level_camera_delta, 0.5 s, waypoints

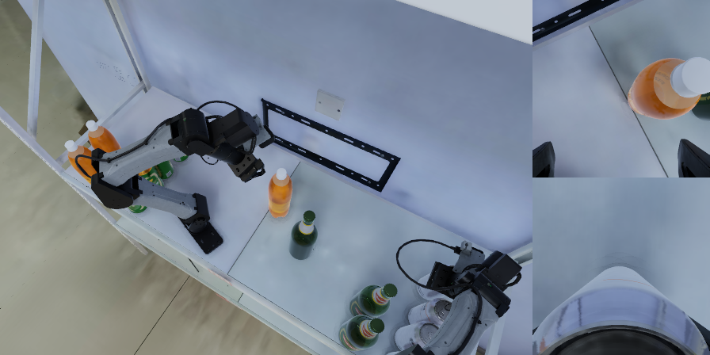R 467 891 200, 19 91 36, 90 -2 -44, 67. L -34 755 478, 46 84 28, 54 -2 -84, 75. Camera 1029, 0 87 49, 100 0 0

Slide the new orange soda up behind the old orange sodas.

R514497505508501495460 L533500469499510506499
